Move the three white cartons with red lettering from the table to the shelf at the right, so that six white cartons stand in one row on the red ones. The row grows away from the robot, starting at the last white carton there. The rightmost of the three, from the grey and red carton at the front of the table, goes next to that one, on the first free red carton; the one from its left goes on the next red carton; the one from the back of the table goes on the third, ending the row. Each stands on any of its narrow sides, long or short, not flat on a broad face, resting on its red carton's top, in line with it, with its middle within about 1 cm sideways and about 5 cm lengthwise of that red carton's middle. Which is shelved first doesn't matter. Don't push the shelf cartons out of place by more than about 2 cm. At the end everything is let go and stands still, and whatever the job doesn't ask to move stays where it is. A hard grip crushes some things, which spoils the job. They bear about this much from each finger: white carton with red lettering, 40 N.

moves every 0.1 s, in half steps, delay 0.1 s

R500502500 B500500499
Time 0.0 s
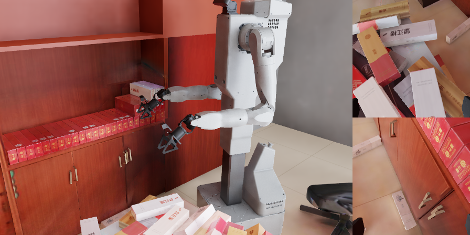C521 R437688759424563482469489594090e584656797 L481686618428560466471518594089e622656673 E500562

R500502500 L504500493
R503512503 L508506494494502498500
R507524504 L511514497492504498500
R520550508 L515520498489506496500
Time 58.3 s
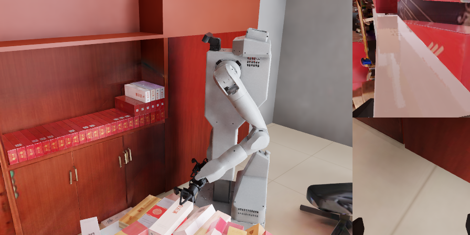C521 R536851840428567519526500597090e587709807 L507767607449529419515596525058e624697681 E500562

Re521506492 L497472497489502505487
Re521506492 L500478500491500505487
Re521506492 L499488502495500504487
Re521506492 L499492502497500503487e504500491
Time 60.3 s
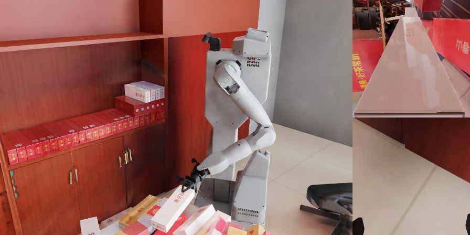C521 R536851840428567519526500597090e587709807 L510748608448520417510598517043e632691679 E500562

Re521506492 L494486500
Re521506492 L494488500
Re521506492 L496490499
Re523506492 L498496501
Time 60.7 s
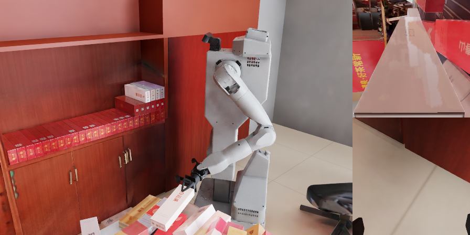C521 R536851840428567519526500597090e587709807 L509747608447518417509598516043e632691679 E500562

Re521506492
Re521506492
Re521506492
Re521506492
L498502501
L498500501
Re521506492 L494496508502502499500
Re521506492 L489492513504504501500
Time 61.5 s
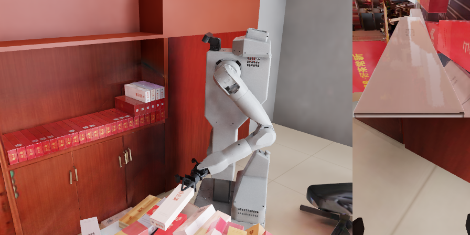C521 R536851840428567519526500597090e587709807 L509746608447517417509599515043e633691679 E500562

Re521506492 L478482527509508502500
Re521506492 L472474535513510501500
Re521506492 L464462543515512502500e512494492
Re521506492 L456452551518514503500e509496493
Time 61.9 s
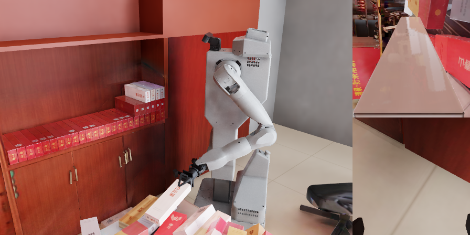C521 R536851840428567519526500597090e587709807 L504741615442523421509597522043e634690678 E500562

Re521506492 L447442564520518505500
Re521506492 L443438574524520506500
Re521506492 L438432575525522508500
Re521506492 L438434577526522505500e491508488
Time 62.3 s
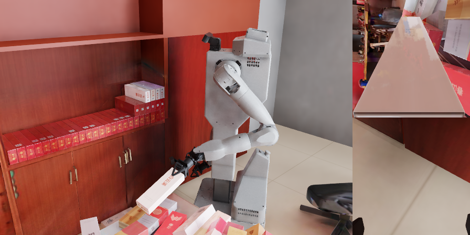C521 R536851840428567519526500597090e587709807 L496732625435531431509594533043e636688676 E500562

Re521506492 L437432573524520506500e484514494
Re521506492 L436432578525520508500
Re521506492 L432430583527522509500
Re521506492 L432428583529524507500
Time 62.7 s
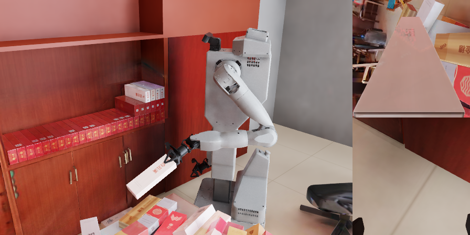C521 R536851840428567519526500597090e587709807 L483718642424541449513586550043e632690673 E500562

Re521506492 L431426579527522507500e449536502
Re521506492 L430426584527522507500e440542515
Re521506492 L432426585527520509500
Re521506492 L435430588529522509500
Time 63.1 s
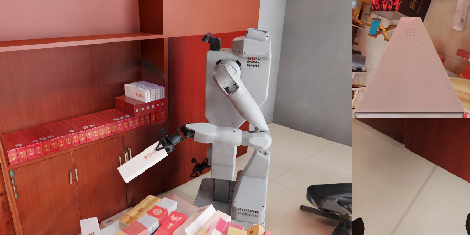C521 R536851840428567519526500597090e587709807 L471704657417546469518575563043e623695671 E500562

Re521506492 L437432588527524507500
Re521506492 L438432592527524507500e422542526
Re521506492 L449442585525520508500e433538541
Re521506492 L459452578525516508500
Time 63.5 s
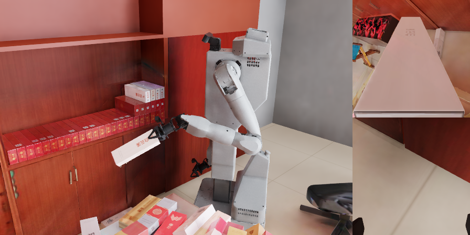C521 R536851840428567519526500597090e587709807 L460692673413547489526564572043e611701672 E500562

Re521506492 L468462573522518506500
Re521506492 L480480547515514502500
Re521506492 L480478549514512505500e468516534
Re521506492 L478474564518516503500e464518543
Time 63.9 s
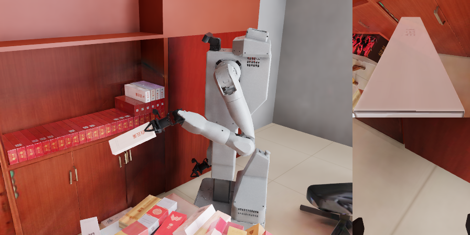C521 R536851840428567519526500597090e587709807 L455686684411545501530556577043e602705678 E500562

Re521506492 L475468582524518504500
Re521506492 L480474557516514504500
Re521506492 L484478556516514504500
Re521506492 L485482566519516503500
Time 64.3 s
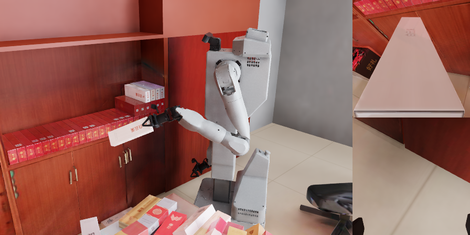C521 R536851840428567519526500597090e587709807 L451681694410543512534549580043e596708684 E500562

Re521506492 L481476582522520504500
Re521506492 L485480564518516503500
Re521506492 L488482563518516503500
Re521506492 L487484572519518503500
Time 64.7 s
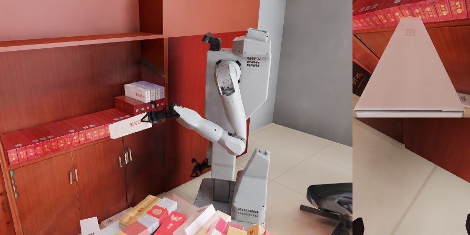C521 R536851840428567519526500597090e587709807 L449677704411539523539542582043e592709689 E500562

Re521506492 L484480585522520504500
Re521506492 L489482567518518503500
Re521506492 L491480567518516503500e479506506
Re521506492 L491482573519518503500e476506504
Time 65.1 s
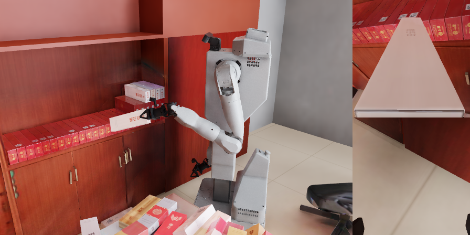C521 R536851840428567519526500597090e587709807 L446674715412534534545534583043e588709694 E500562

Re521506492 L487480582522520504500
Re521506492 L493482566518518503500
Re521506492 L493478566518516503500e477506506
Re521506492 L492478577520520505500e471506502
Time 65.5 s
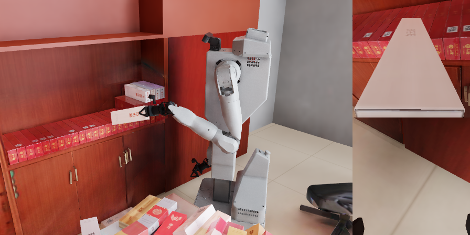C521 R536851840428567519526500597090e587709807 L445671727415528544551526582043e584710696 E500562

Re521506492 L488476584522522504500
Re521506492 L492482562516518504500
Re521506492 L495478566518516505500e474504505
Re523506492 L494476576520520505500e473504499
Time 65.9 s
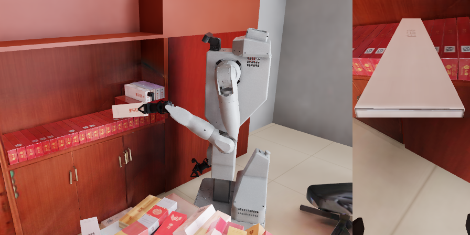C521 R536851840428567519526500597090e587709807 L442668736418523552557519580043e580710698 E500562

Re521506492 L493478579520522505500
Re521506492 L492472583522522506500
Re521506492 L493468587524520506500e464502514
Re521506492 L497476573519518503500e465504493
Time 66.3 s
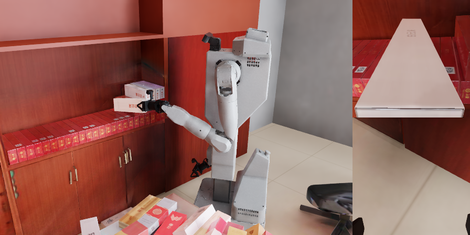C521 R536851840428567519526500597090e587709807 L440664750423513562563511577043e575710700 E500562

Re521506492 L499476565516520506500
Re521506492 L493478552514516506500
Re521506492 L495482549516514504500e470502498
Re523506492 L501478549515514502500e472504489
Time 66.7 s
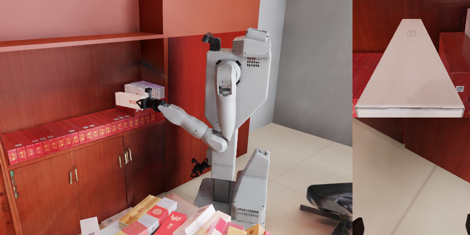C521 R536851840428567519526500597090e587709807 L438662760427506568568505573043e571710701 E500562

Re521506492 L506480546512516505500
Re521506492 L501484535509512504500
Re521506492 L502486531509510504500
Re521506492 L506486529509510502500e481504483
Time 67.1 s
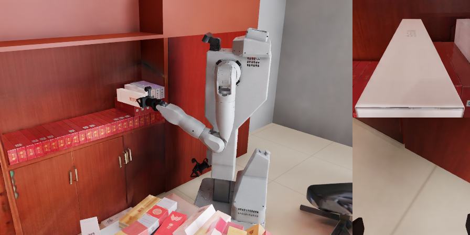C521 R536851840428567519526500597090e587709807 L438660766430502572572503569043e568710700 E500562

Re521506492 L506484529511510503500e479504477
Re521506492 L508486529507512504500
Re521506492 L504490522505510503500
Re521506492 L506488521507510502500
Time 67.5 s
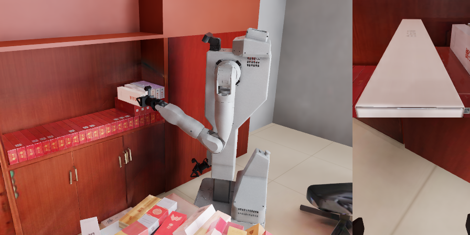C521 R536851840428567519526500597090e587709807 L437659769432500573573501568043e565710697 E500562

Re521506492 L506486523509510502500
Re521506492 L508488521509508502500e486502485
Re521506492 L507488519507508502500e486502481
Re521506492 L508490514503508503500
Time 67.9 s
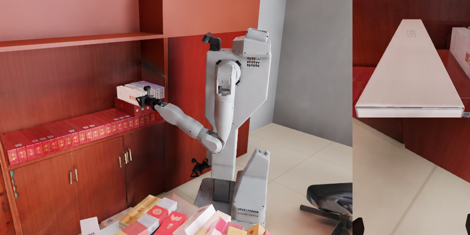C521 R536851840428567519526500597090e587709807 L436659770432498573573499568043e564710697 E500562

Re521506492 L509492512503508503500
Re523506492 L507490511505506503500
Re521506492 L508490512505508503500
Re521506492 L507494509504506501500
